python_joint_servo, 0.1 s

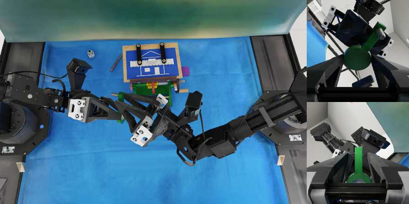R joints 20 19 20 55 -75 -4, -20 64 297, 55 79 28, 75 -32 -57, 31. L joints 7 -13 61 27 -60 -84, -39 82 257, -28 -95 13, -36 23 90, 43. Camera -207 3 771, 36 -1 -93, -3 -100 0
right.servo_j([0.345, 0.324, 0.344, 0.955, -1.300, -0.072])
right.gripper.move(0.031)
left.servo_j([0.123, -0.222, 1.071, 0.468, -1.055, -1.461])
left.gripper.move(0.043)

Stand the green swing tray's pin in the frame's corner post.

right.servo_j([0.345, 0.324, 0.344, 0.956, -1.300, -0.072])
right.gripper.move(0.028)
left.gripper.move(0.031)
